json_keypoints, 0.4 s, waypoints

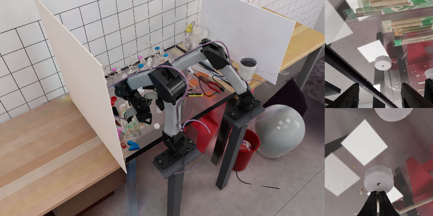R 268 104 24, 3 3 -100, 76 -65 0, 2. L 211 230 79, -16 -31 -94, 91 -42 -1, 44. Camera -520 706 1072, 55 -42 -73, -61 -79 0
{"right": {"points": [264.7, 100.4, 144.2, 259.2, 111.6, 24.4, 276.3, 97.1, 24.3]}, "left": {"points": [230.2, 266.9, 191.5, 240.2, 216.4, 78.5, 182.5, 243.3, 79.3]}}

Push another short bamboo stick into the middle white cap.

{"right": {"points": [247.8, 70.5, 173.2, 254.4, 99.7, 56.6, 270.2, 87.5, 56.2]}, "left": {"points": [240.1, 269.4, 198.6, 255.5, 216.1, 85.6, 186.2, 248.4, 86.8]}}
